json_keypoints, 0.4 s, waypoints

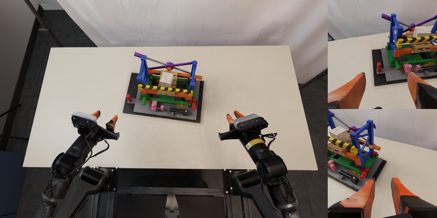R 218 -229 290, 83 23 -50, 29 -96 4, 26. L 213 232 291, 82 -26 -51, -28 -96 4, 59. Camera 2 -3 980, 33 3 -94, 2 -100 -3
{"right": {"points": [117.6, -257.1, 350.5, 210.9, -207.1, 289.5, 224.3, -251.3, 291.3]}, "left": {"points": [114.5, 262.6, 352.0, 202.4, 194.1, 292.5, 224.1, 269.7, 289.7]}}

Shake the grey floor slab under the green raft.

{"right": {"points": [117.6, -257.0, 350.6, 211.0, -207.1, 289.5, 224.3, -251.2, 291.3]}, "left": {"points": [113.5, 263.7, 353.7, 202.4, 194.9, 295.8, 225.9, 271.0, 296.3]}}
